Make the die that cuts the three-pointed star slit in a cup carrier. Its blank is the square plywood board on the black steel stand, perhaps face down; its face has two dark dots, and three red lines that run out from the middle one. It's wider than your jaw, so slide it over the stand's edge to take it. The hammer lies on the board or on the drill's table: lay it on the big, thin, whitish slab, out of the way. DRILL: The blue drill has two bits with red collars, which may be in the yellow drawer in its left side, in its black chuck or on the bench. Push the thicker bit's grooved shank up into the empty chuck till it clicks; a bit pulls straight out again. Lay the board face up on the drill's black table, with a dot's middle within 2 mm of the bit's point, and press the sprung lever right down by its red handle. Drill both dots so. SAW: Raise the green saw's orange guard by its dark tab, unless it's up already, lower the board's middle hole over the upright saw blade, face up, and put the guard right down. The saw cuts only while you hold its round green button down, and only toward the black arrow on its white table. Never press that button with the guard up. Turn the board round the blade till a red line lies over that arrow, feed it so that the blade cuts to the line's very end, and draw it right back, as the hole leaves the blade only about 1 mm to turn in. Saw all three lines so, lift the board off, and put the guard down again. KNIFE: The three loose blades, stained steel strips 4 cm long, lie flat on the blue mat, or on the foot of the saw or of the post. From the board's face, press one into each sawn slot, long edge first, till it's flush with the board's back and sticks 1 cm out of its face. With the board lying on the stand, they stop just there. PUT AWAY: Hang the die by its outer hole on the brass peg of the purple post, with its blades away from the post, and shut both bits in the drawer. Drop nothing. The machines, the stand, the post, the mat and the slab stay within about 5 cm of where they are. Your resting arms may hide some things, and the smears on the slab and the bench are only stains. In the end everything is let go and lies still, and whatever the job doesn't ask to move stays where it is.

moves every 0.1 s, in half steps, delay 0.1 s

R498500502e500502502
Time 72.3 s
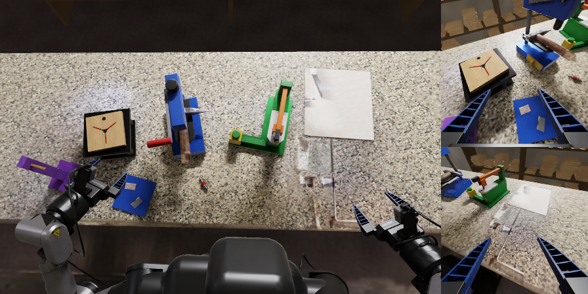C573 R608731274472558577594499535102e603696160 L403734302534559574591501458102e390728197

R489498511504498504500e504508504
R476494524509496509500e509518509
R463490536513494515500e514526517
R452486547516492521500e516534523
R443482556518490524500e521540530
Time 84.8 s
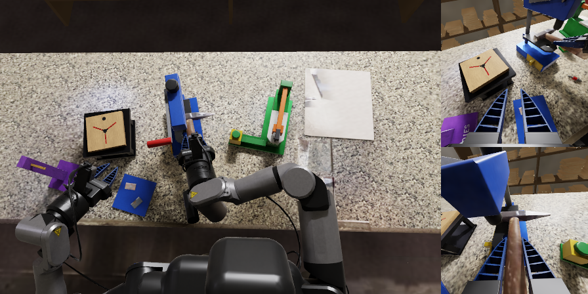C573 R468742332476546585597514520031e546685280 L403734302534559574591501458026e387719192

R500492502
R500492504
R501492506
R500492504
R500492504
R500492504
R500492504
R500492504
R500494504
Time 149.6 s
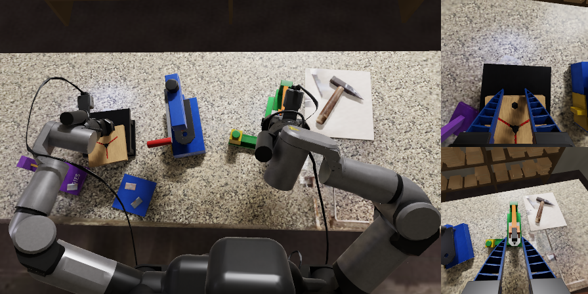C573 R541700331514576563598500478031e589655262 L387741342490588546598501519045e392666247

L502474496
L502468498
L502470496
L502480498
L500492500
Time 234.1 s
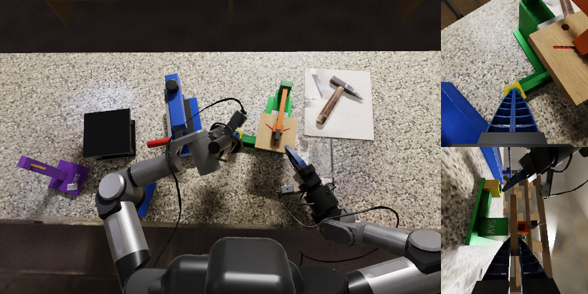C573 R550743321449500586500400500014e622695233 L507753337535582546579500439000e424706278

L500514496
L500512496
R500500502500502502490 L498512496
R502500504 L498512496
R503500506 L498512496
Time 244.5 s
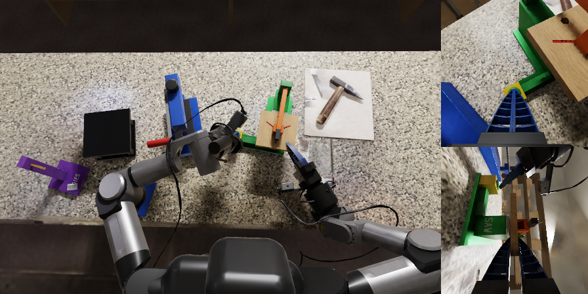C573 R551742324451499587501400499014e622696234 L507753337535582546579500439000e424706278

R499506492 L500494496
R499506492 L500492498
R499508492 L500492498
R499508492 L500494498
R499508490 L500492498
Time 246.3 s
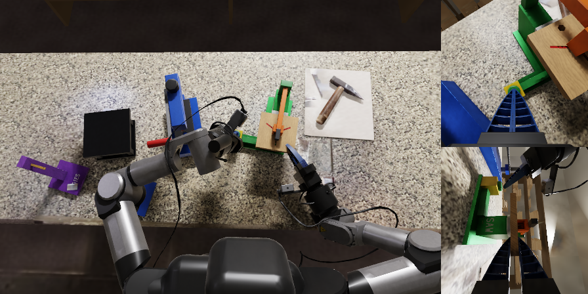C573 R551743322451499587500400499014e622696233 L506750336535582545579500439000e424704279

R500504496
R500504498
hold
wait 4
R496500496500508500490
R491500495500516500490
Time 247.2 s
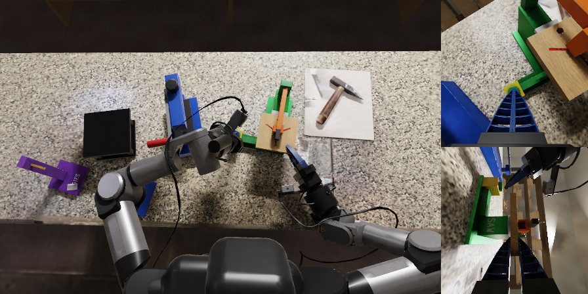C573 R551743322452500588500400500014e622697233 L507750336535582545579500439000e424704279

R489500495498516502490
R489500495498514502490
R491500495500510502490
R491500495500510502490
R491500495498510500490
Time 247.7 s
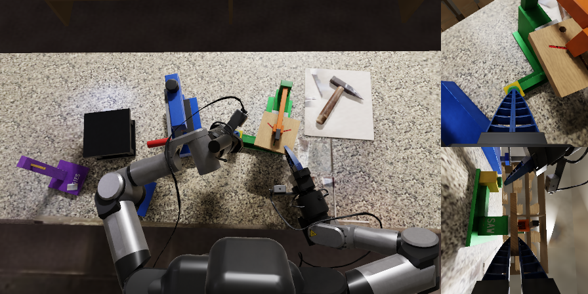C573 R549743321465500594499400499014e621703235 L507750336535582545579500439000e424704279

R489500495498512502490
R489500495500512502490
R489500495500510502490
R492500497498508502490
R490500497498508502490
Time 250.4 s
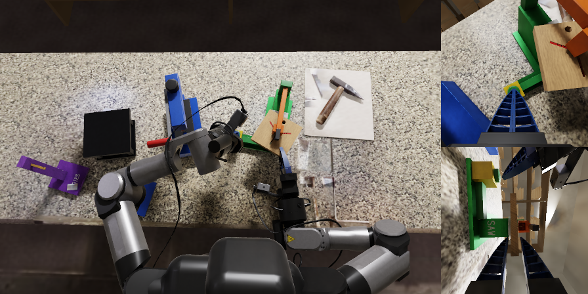C573 R545743319484500599501400500026e613717240 L507750336535582545579500439000e424704279

R525498508501464494500
R525500510501466494500
R521500512502466496500
R523500512502466496500
R523500512503468494500
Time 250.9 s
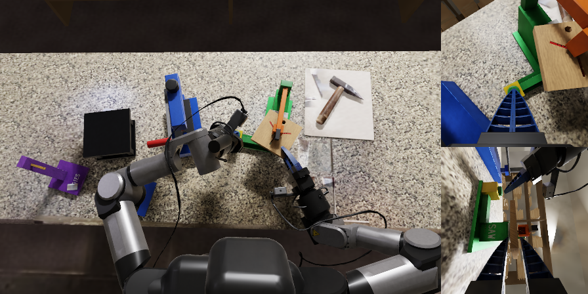C573 R547743320452500588503400501026e622699234 L507750336535582545579500439000e424704279

R521502514503470494500
R517500512502482496500
R517498512502484496500
R509498507502476498500
R515500513502480496500
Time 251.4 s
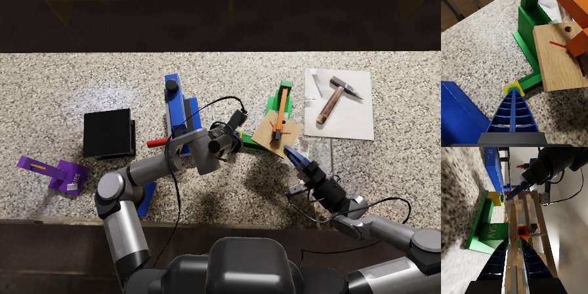C573 R549743321432500573501400501026e622693234 L507750336535582545579500439000e424704279

R513498513502482498500
R507498509502480500500
R509498511502482498500
R507498509502484498500
R507498509502484500500
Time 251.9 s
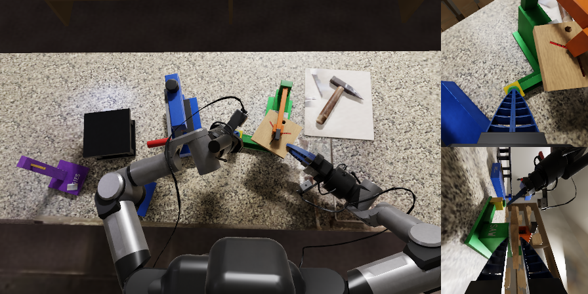C573 R551743323420500560500400501026e621693238 L507750336535582545579500439000e424704279

R507498509502484500500
R507498509502482498500
R505498510502482498500
R505498512502484498500
R505498510502482500500
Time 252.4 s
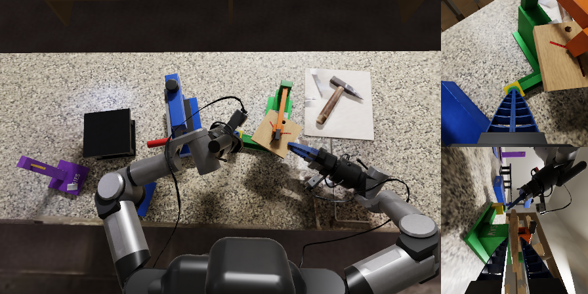C573 R552743324411500546500400501026e618695244 L507750336535582545579500439000e424704279

R505498510502482500500
R505500510502484498500
R505500508502490498500
R503500506
hold
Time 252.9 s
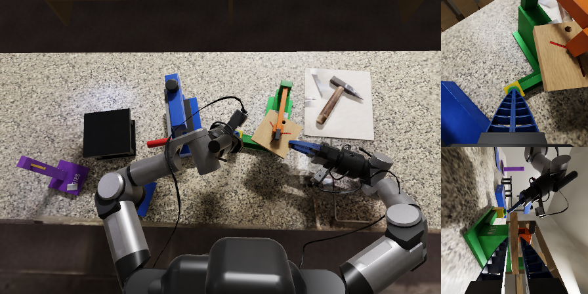C573 R552743325406500535500400501026e613699250 L507750336535582545579500439000e424704279

hold
hold
R500498500502500500474
R500498500500500500474
R500498500500500500486
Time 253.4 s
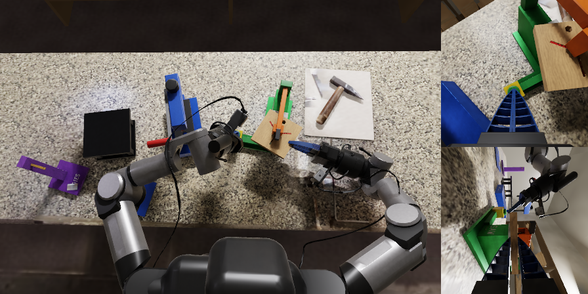C573 R552743325406500535500400500014e614699249 L507750336535582545579500439000e424704279

R500500500500500500487
R502500500500500500487
hold
R496500496500516500490
R491500491500530500490
R491500485498536500490
R489500485498536500490
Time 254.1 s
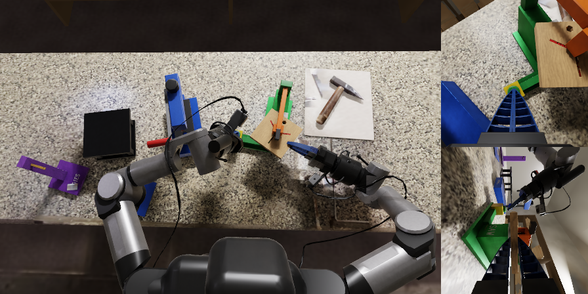C573 R551743324414500550499400498014e618696243 L507750336535582545579500439000e424704279

R487500485496534502490
R487500485496534502490
R485500487496534502490
R485500487496534502490
R489500491498520502490
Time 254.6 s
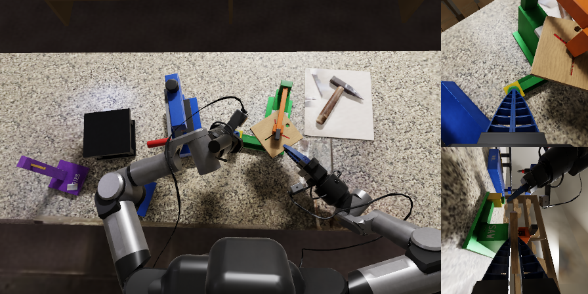C573 R548743322432500573499400499014e622693235 L507750336535582545579500439000e424704279

R489500491498516502490
R489502495500522500490
R485502493498522502490
R487500493498520502490
R487500493498518502490
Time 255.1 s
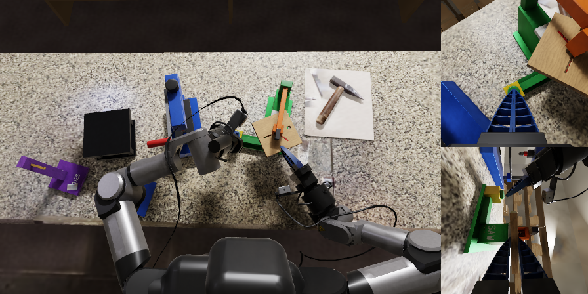C573 R546743321448500585499400499014e622698233 L507750336535582545579500439000e424704279

R487502493498516502490
R487500495498514502490
R488500497498514502490
R490500497500512502490
R490502497500512502490
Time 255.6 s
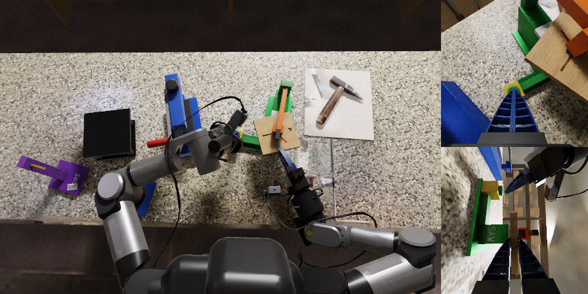C573 R543743320461500592499400500014e620705236 L507750336535582545579500439000e424704279

R492500497498512502490
R492500497498512502490
R492500497500510502490
R492500499500510502490
R494500501500512500490
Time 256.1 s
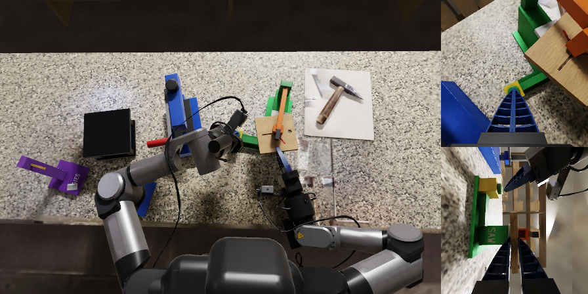C573 R542743320471500596499400500014e617712238 L507750336535582545579500439000e424704279

R492500499498512502490
R492500499498512502490
R492500499500512502490
R492500499500510502490
R496500500
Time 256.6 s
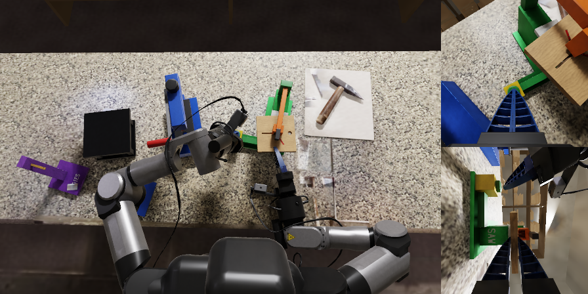C573 R540743320481500598500400500014e612719240 L507750336535582545579500439000e424704279

hold
hold
hold
R500500500500500500514
R500500500500500500514
R500500500500500500511
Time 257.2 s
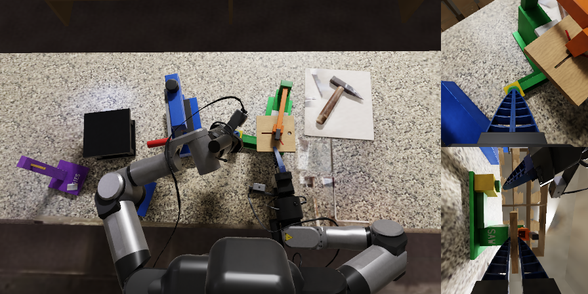C573 R540743320482500598500400500020e612720240 L507750336535582545579500439000e424704279

hold
R506502495500484500500
R511502493500468500500
R528504493499466494500
R526502496501466494500
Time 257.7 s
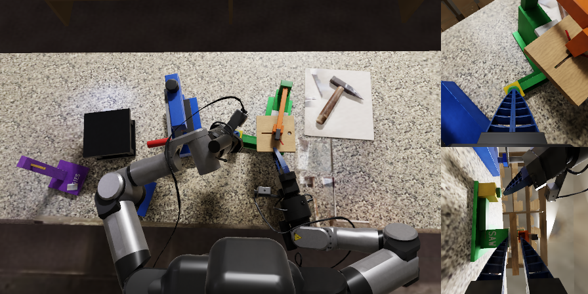C573 R541743319464500593502400500026e617710237 L507750336535582545579500439000e424704279

R526502498502468496500
R528504499500468496500
R528502501500468496500
R530502503501468494500
R522502504501482494500
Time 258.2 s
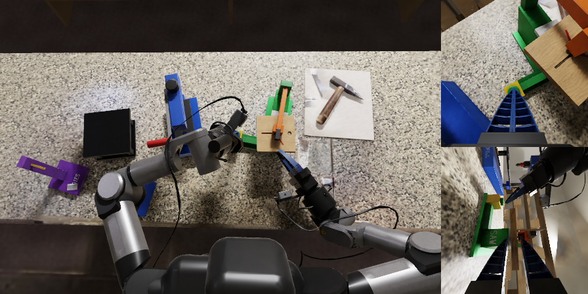C573 R545743317436500577502400501026e623695232 L507750336535582545579500439000e424704279

R523502508502486496500
R514498501502478500500
R523500508502482496500
R519500506502482498500
R516498504502482500500
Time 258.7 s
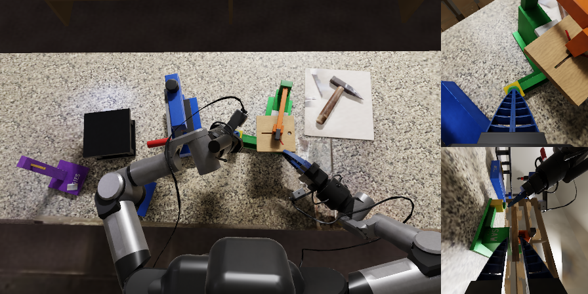C573 R548743317425500567501400501026e623692233 L507750336535582545579500439000e424704279

R517500506502482498500
R513498505502486498500
R511498507502488498500
R509500505500488500500
R509500507502488500500
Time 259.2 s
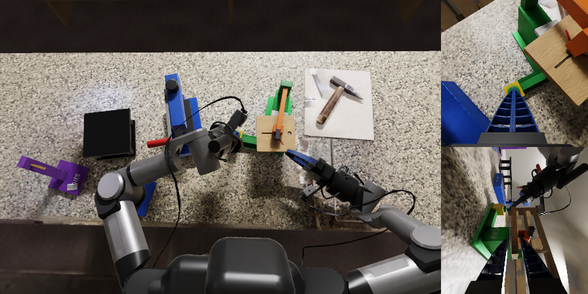C573 R551743318416500554500400501026e621693236 L507750336535582545579500439000e424704279

R508500503502488500500
R508498503500490500500
R509498505500490498500
R507498505502490498500
R507498505502490500500
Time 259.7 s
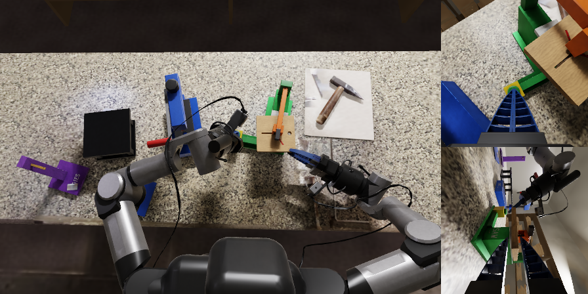C573 R553743318411500546500400500026e620694240 L507750336535582545579500439000e424704279

R506500503500490500500
R507500505500490500500
R507500505500490500500
R506500503502490500500
R506500503502490498500
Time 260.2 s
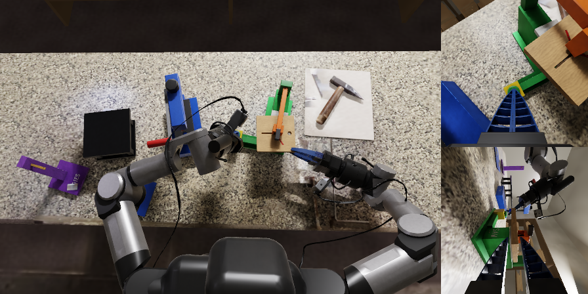C573 R554743319407500538501400500026e618697244 L507750336535582545579500439000e424704279

R504500504
R502498504
hold
hold
hold
R498500500500500500474
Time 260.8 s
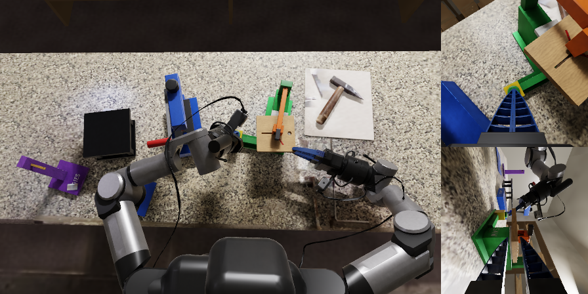C573 R555743319406500535500400500026e617698245 L507750336535582545579500439000e424704279

R498500500500500500474
R500500500500500500486
R500500500500500500487
R500500500500500500487
hold
R497500494500514500490
R495498488500528500490
R488500479496534502490
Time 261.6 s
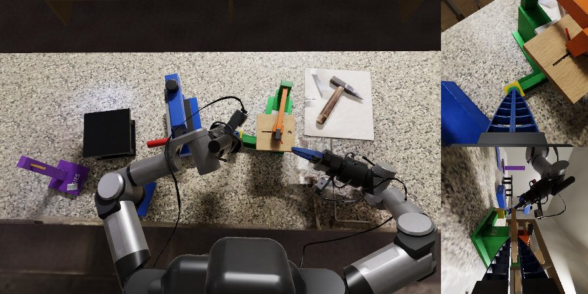C573 R554743319409500541499400499014e618696243 L507750336535582545579500439000e424704279

R486500481496532502490
R491500487498518502490
R491500489498516500490
R487500491500522500490
R487500487498522502490
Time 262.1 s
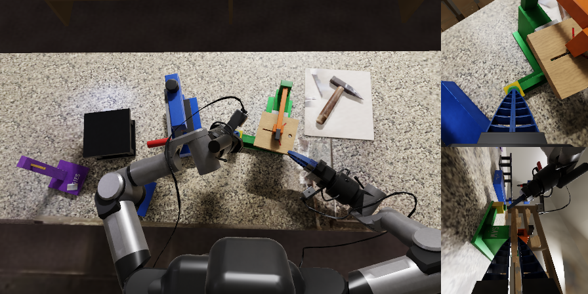C573 R551743316420500561499400499014e622691234 L507750336535582545579500439000e424704279

R487500489496520502490
R487500489498518500490
R487500491498516500490
R489500491498514502490
R489500493498512502490
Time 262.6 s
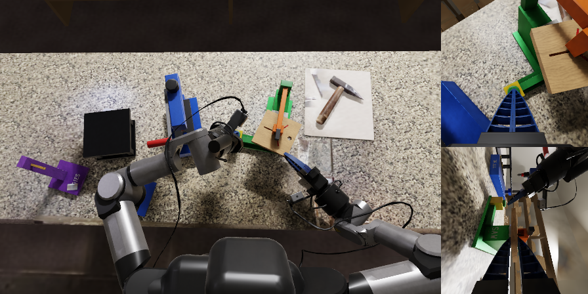C573 R548743315432500574499400500014e624692231 L507750336535582545579500439000e424704279

R487500495498512502490
R487500495500510500490
R489500493500510500490
R491500495498510502490
R491500495498508502490
